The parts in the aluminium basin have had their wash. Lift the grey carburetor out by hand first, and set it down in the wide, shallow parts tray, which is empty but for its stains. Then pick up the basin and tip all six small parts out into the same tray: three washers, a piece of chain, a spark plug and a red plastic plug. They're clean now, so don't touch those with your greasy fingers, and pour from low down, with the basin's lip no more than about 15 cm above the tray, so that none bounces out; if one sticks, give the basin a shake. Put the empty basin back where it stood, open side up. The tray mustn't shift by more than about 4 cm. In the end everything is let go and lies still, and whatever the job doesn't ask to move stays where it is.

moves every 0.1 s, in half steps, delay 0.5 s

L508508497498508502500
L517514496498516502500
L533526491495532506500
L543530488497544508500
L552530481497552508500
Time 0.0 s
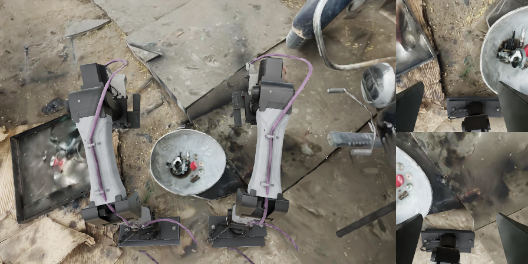C561 R538667349498590544600499506087 L436665347498589546600501503087

L552526479499554508500
L554526481501556506500
L554528483499556506500
L554528483499556506500
L554528483499558506500
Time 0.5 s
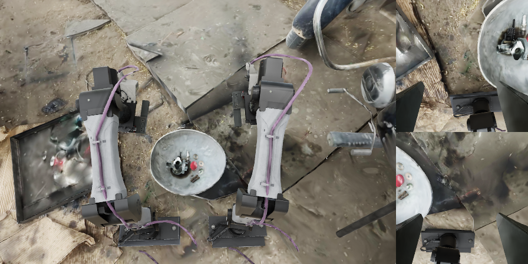C561 R538667349498590544600499506087 L441672346503592539599502488087

L552530483500558504500
L552530483500556504500
L552532483500556504500
L552532483500556504500
L548534485500556504500
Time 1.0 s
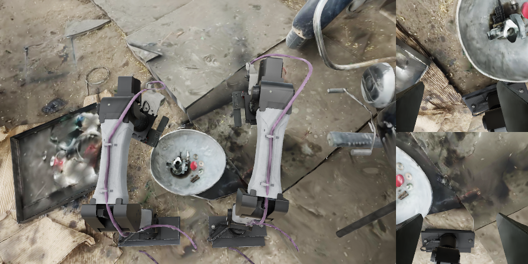C561 R538667349498590544600499506087 L452681342511594531589505454087

L546536487498556504500
L543542488498556502500
L541546490496556502500
L537552490494556503500
L535550493494552503500
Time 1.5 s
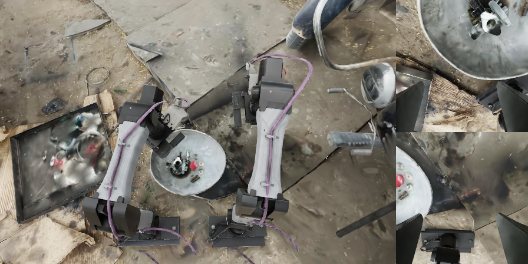C561 R538667349498590544600499506087 L462690339516597520567504426087

L526540497494542501500
L520534498496536500500
L518530498496532500500
L516530498496530500500
L516524498496524498500
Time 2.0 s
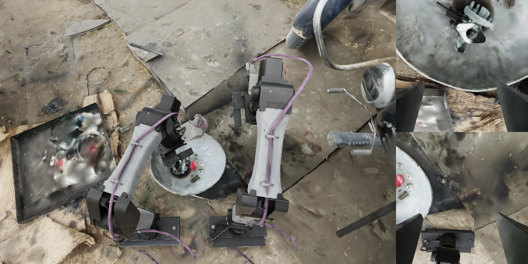C561 R538667349498590544600499506087 L469699336517598510538503408087

L514520499496520498500
L514518497496518498500
L514522497496520498500
L512518497498516498500
L510516499498514498500
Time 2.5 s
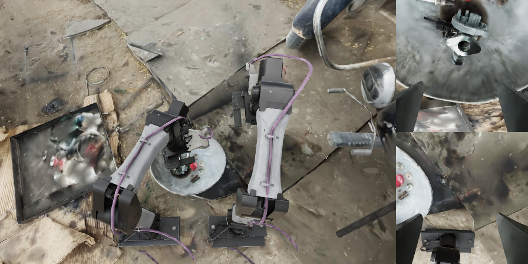C561 R538667349498590544600499506087 L471706336516599504519501402087

L510514499498514498500
L510512499498510498500
L510508497498508496500
L508506499498506496500
L508504499498506496500
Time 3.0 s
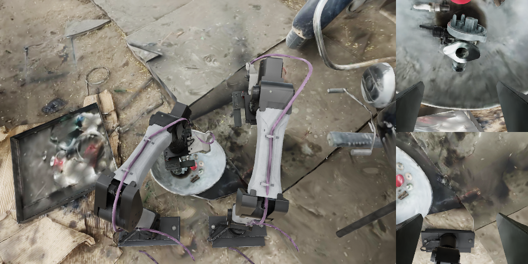C561 R538667349498590544600499506087 L472709336515599501510499401087

L508504499498504496500
L508504499
L508504499
L508504499
L508504499
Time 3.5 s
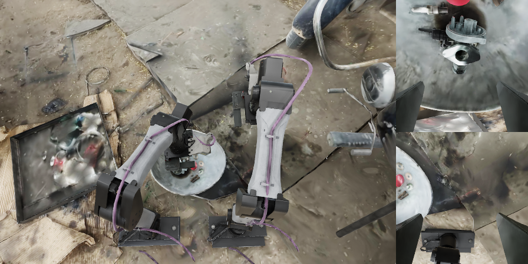C561 R538667349498590544600499506087 L473710336515599500507499400087

L506504499
L504502498
hold
hold
hold
L504514498500504500500
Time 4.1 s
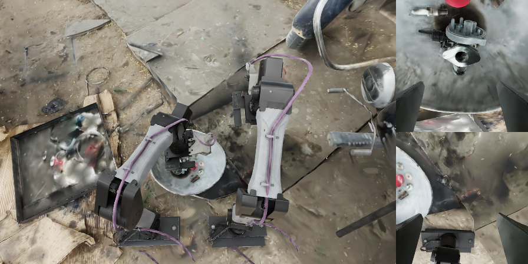C561 R538667349498590544600499506087 L473710336516599500506499400087

L508528499
L510544497498506500500
L511548495
L509546495498504502500
L507532495
L505526494
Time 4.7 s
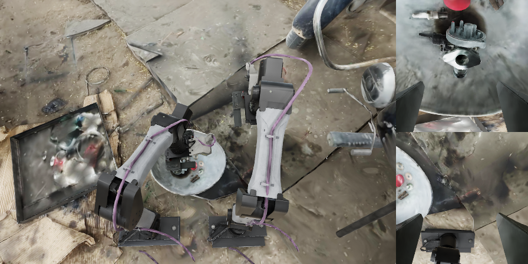C561 R538667349498590544600499506087 L474711336517599500505499400087

L502522498
L502520496
L500518498
L502516498
L502516498
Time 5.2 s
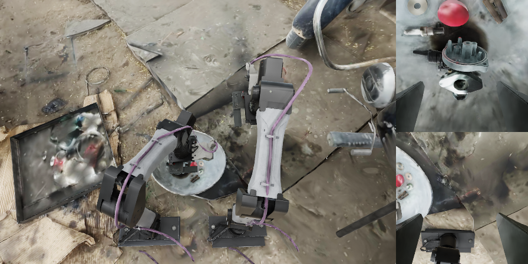C561 R538667349498590544600499506087 L476720336517599499502498400087

L502518496
L500514496
L498508498
hold
hold
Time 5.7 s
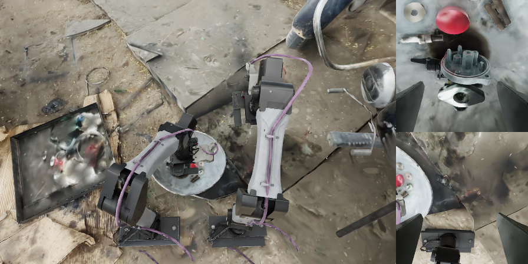C561 R538667349498590544600499506087 L476724336517599499501498400087

hold
L500500500500498500460
L500500500500498500460
L500500500500498500460
L498500500500498502460
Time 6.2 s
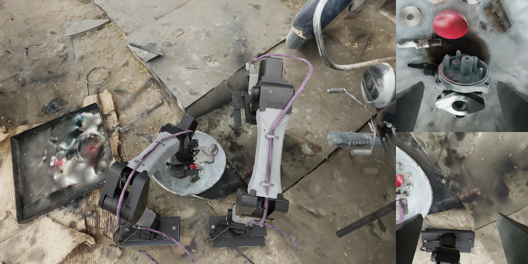C561 R538667349498590544600499506087 L477726335517599498500498400087

L498500500500498500460
L498500500500498500460
L498490500
L498478500
L498454500
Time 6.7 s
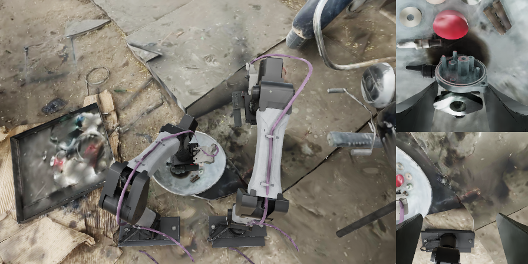C561 R538667349498590544600499506087 L477726335517599498500498400053

L499428506
L502390520510498497490
L503364530515498493490
L495350530517498494490
L487348529519500492490
L481370526519500492490
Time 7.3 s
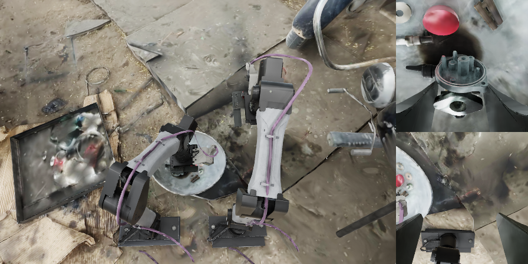C561 R538667349498590544600499506087 L475725332515599493501493400053

L482392522519502492490
L488428517517502494490
L493454513515502495490
L495468510511502495490
L495470508510500497490
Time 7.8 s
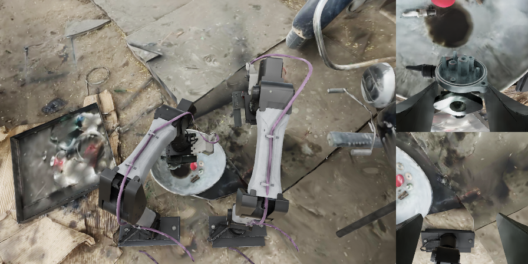C561 R538667349498590544600499506087 L474703334514599492502491400053

L495470508511500495490
L495470510511500495490
L495470510511500495490
L495470510511500495490
L497470508510500497490
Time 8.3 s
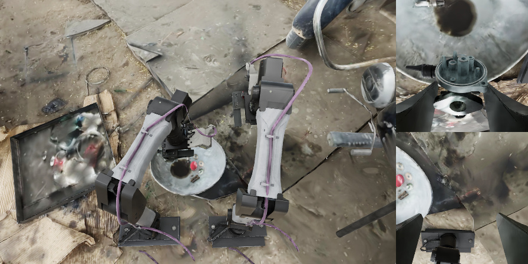C561 R538667349498590544600499506087 L473695335515599494501494400053

L497470508510500497490
L497476508510500497490
L496480504508500497490
L496480504508500497490
L496480504508500497490
L498480504508500497490
L498480504508500497490
L498482504508500497490
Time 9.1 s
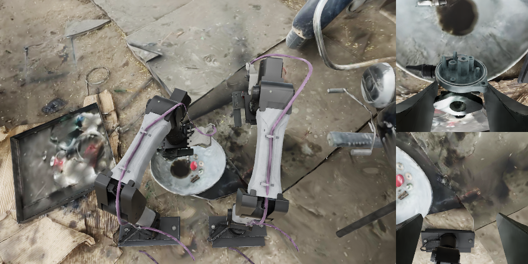C561 R538667349498590544600499506087 L473694336516599496501495400053

L498482502508500497490
L498482502508500499490
L498482502506500499490
L498482502506500499490
L498482502508500499490
L498484502506500499490
L498484502506500499490
L498484502506500499490
L478484504506494499490
L455484505506486499490
L431486505506476499490
L419488504506472499490
L422494500504472500490
L422500496500472500490
L420504494498472500490
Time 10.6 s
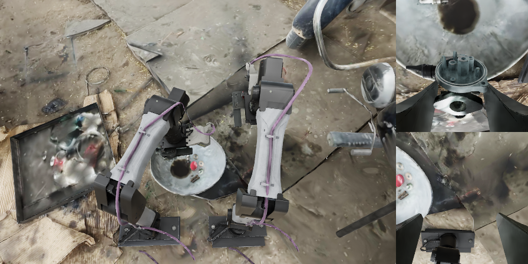C561 R538667349498590544600499506087 L471693336516599497504496400053

L422506494498474500490
L422506494498474500490
L422508496498474500490
L424510498496474500490
L425516502496474500490
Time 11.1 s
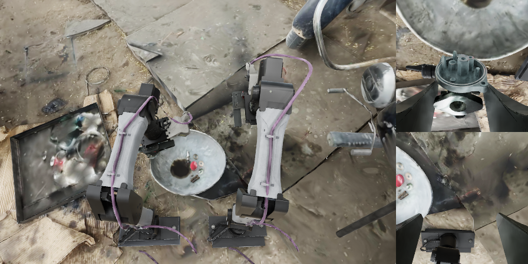C561 R538667349498590544600499506087 L454691339517598504526500404053

L423522508496472500490
L425522508496474500490
L422526512500472500490
L422530514500472500490
L426530513500472500490
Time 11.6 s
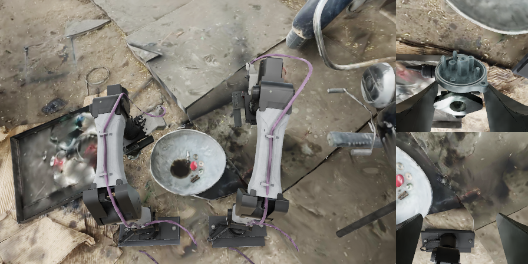C561 R538667349498590544600499506087 L437691338515598508547500412053

L427536511498472500490
L424538512500470500490
L427538509498470500490
L427540507498466498490
L425540508498464500490
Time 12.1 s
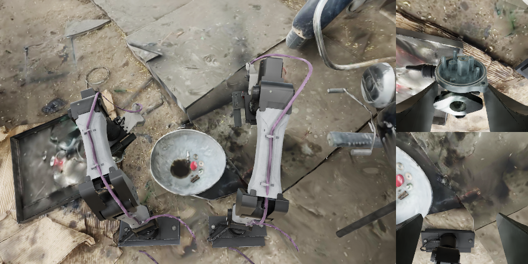C561 R538667349498590544600499506087 L421696339514599510565498424053

L427536511500466500490
L429542509498464500490
L427546509498464500490
L431548507498464500490
L443554504498474500490
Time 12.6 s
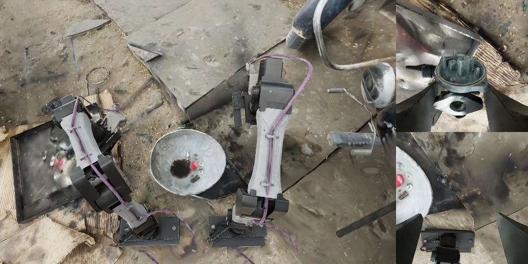C561 R538667349498590544600499506087 L406704340512599512579498438053

L455554504498484500490
L466552501496492500490
L478548496494494497490
L486546495494496497490
L493546493494498497490
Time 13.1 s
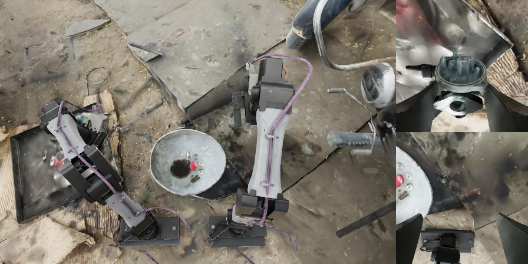C561 R538667349498590544600499506087 L391712342509598515590499456053

L497546490494498495490
L501546486492498495490
L501544486492498495490
L503540488492500495490
L503540488492500495490
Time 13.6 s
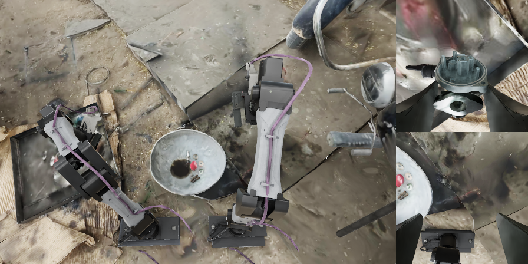C561 R538667349498590544600499506087 L385719344506598517592501461053

L503540488494500495490
L503538486494500495490
L503534486492500495490
L505528488492500495490
L505526488494500495490
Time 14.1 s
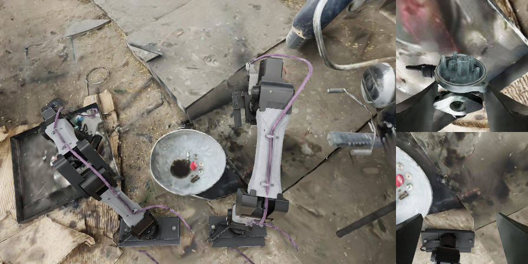C561 R538667349498590544600499506087 L384722344507598517592501461053

L505524488494500497490
L505524488494500497490
L505522488494500497490
L505522490494500497490
L505520490494500497490
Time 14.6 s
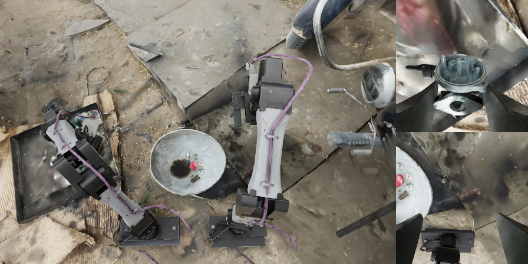C561 R538667349498590544600499506087 L384725344507598517592500461053

L503518490494500497490
L503516492
L503516492
L503516492
L503516492
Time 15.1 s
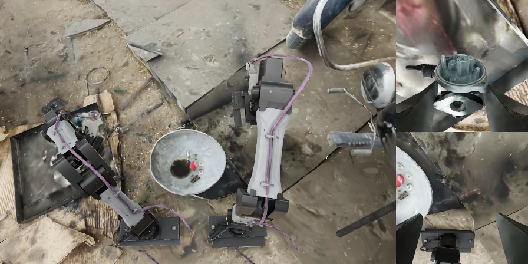C561 R538667349498590544600499506087 L384725344507598517592500461053

L503516492
L501514492
L501510494
L498504496
L498502496
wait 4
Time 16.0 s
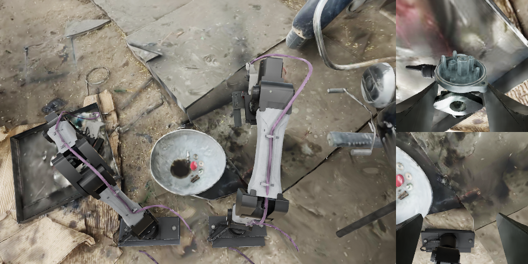C561 R538667349498590544600499506087 L385727343508599515592498462053

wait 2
L498506500
L498512500
L500514500
L502516498
L502518498
L502516498
L502518498
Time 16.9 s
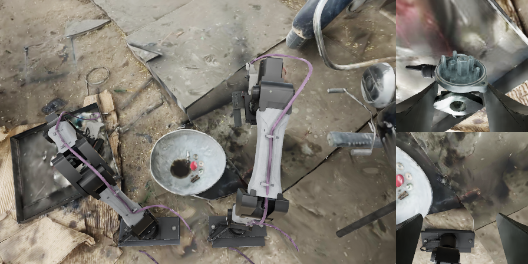C561 R538667349498590544600499506087 L384728343508599515592498461053

L500518500
L500518500
L502518498
L502518498
L502516498
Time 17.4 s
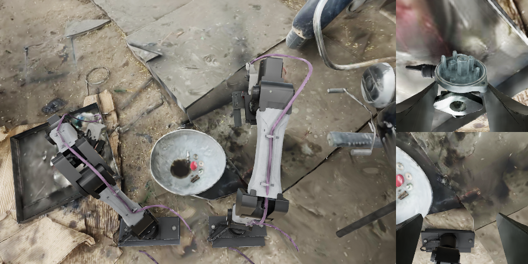C561 R538667349498590544600499506087 L384731342508599515592499461053

L502518498
L502524498
L500500500500500500490
hold
hold
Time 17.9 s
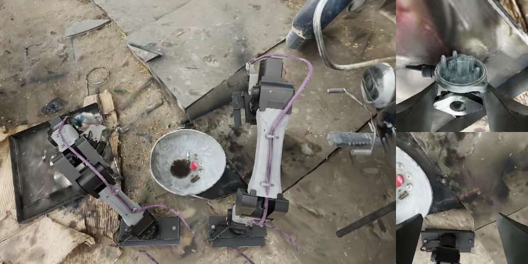C561 R538667349498590544600499506087 L384734343507599515592499461053

hold
L500500500500500500534
L500500500500500500534
L500500500500500500528
hold
hold
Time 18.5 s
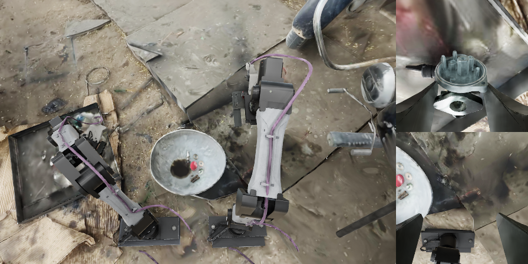C561 R538667349498590544600499506087 L384734343507599515592499461053

hold
hold
L500478502
L500456502
L497412506
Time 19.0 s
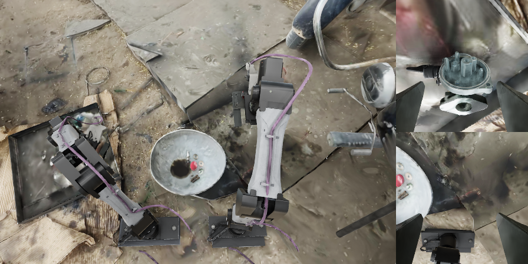C561 R538667349498590544600499506087 L384734343507599515592499461086

L489374513506500505500
L498354516506492503500
L513348515504486500500
L541384512502480498500
L563424512502478498500
L586452509499478494500
L596464504497478490500
L603472496495476487500
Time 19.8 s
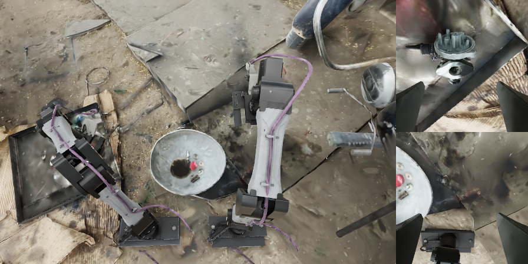C561 R538667349498590544600499506087 L386718341513599509592491462086

L605478495495476485500
L609478495495476485500
L609476493495474485500
L609476493495474485500
L609478493495474485500
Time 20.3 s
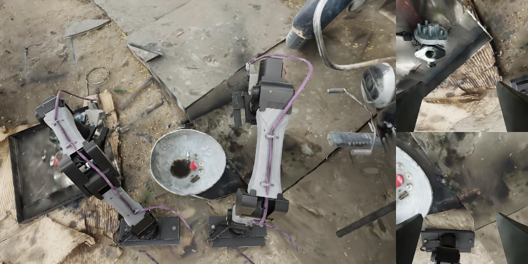C561 R538667349498590544600499506087 L397707341515599506595487473086

L609480491494474483500
L609480491494474483500
L604480490494474483500
L593482491493476485500
L581484492495478485500
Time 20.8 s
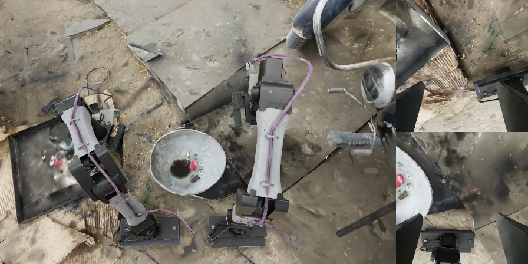C561 R538667349498590544600499506087 L416705339522598503596479484086

L565484493497482488500
L555488494499486492500
L549492497501490494500
L545494495501492494500
L538494498503492494500
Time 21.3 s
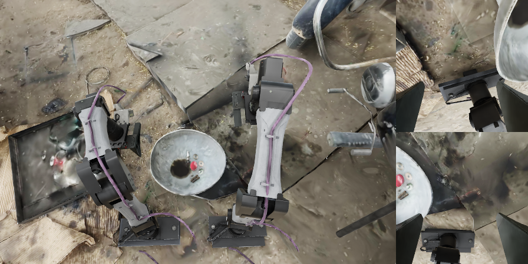C561 R538667349498590544600499506087 L433704338529596500596471497086

L536492498503494494500
L532490499502496496500
L530494499502496496500
L526500499504496496500
L524498498
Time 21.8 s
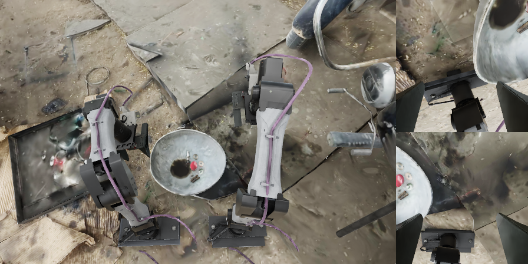C561 R538667349498590544600499506087 L440705337532595498595468503086

L522492498
L520490498
L518488498
L516488498
L516488500
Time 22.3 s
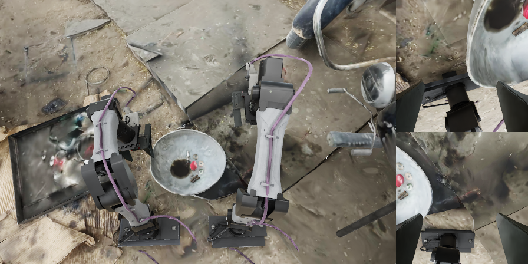C561 R538667349498590544600499506087 L443706337533594498594467505086

L516488500
L516488500
L516488500
L516488500
L514490499
L510496499
L506500499
hold
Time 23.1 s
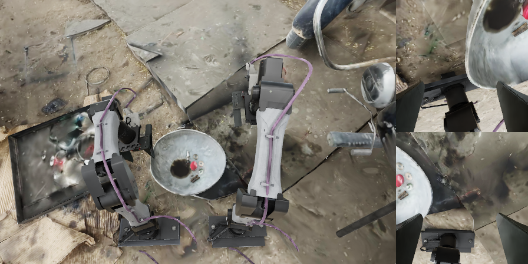C561 R538667349498590544600499506087 L444706336533594499594467505086

hold
hold
L502510500
L504520500
L510538499
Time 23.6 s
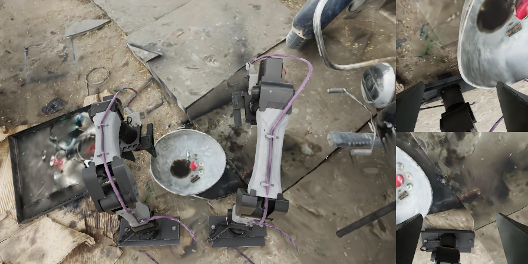C561 R538667349498590544600499506087 L446705336534594500594466505086

L514548497
L513536495
L513530495
L512530501
L512532499
L508522497
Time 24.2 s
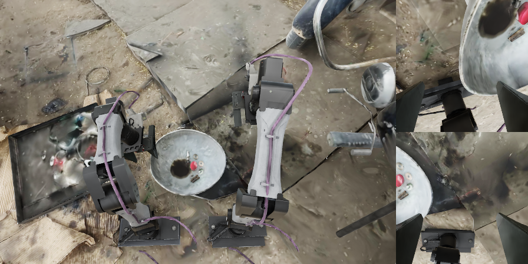C561 R538667349498590544600499506087 L447710337534594501594466505086

L506520497
L506518501
L506518499
L506518499
L504514498
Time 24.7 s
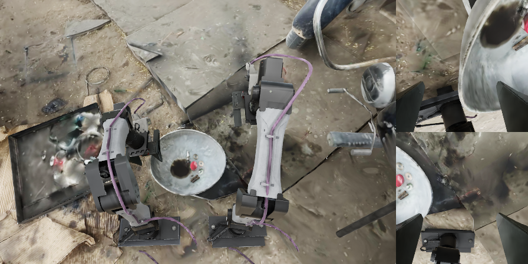C561 R538667349498590544600499506087 L449717337534594501594466505086

L504514498
L504516500
L504514498
L502510498
L500508498
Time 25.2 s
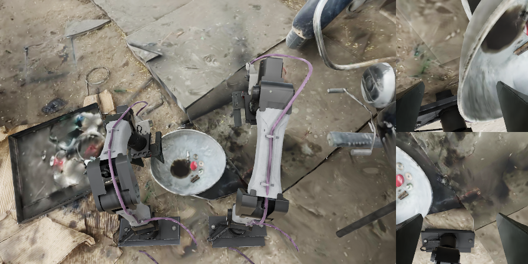C561 R538667349498590544600499506087 L451720336534594501594466505086

L500506500
L500506500
L500506500
L500506500
L500506500
